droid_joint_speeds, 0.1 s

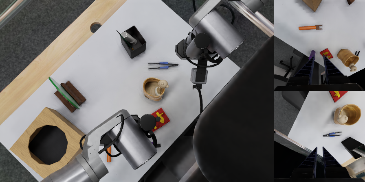R joints -58 -69 94 -125 -45 61 -135, 222 -246 128, 0 0 -100, 76 65 0, 20. L joints -58 37 -90 -116 46 75 -53, 182 65 111, 2 -1 -100, 69 -73 2, 34. Camera 176 60 995, 11 -12 -99, -74 -68 0

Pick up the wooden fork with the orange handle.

[0.00, 0.00, 0.00, 0.00, 0.00, 0.00, 0.00, 0.80, 0.13, 0.57, -0.46, -0.47, -1.05, -0.61, 0.57, 0.67]
